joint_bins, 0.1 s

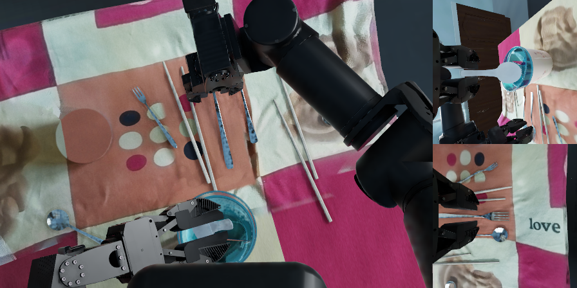R joints -44 -12 43 -59 -114 59 -79, 446 -81 41, 1 0 -100, -4 -100 0, 25. L joints 24 31 -21 -151 159 -36 66, 198 -20 233, 5 -83 -55, 99 -1 10, 18. Camera 151 -6 1143, 18 -5 -98, -26 -97 0

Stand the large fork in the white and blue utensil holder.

125 125 139 130 125 122 136 73 132 125 130 141 126 144 126 0
